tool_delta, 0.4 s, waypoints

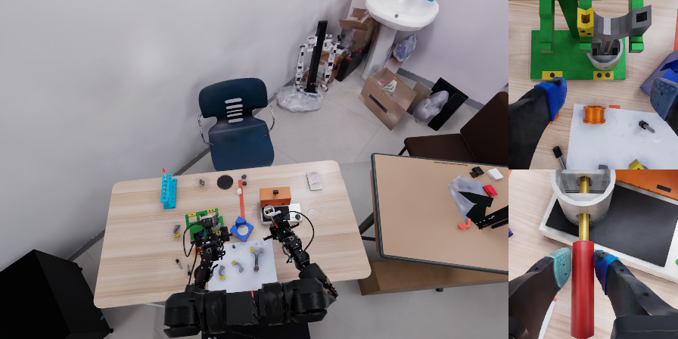R 66 1193 398, -29 70 65, 92 0 40, 18. L -204 1121 348, -13 76 64, 98 0 20, 69. Camera 1251, -2 87 50, 100 2 0

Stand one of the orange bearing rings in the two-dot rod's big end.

R500500500500500500482 L403488502499480502501
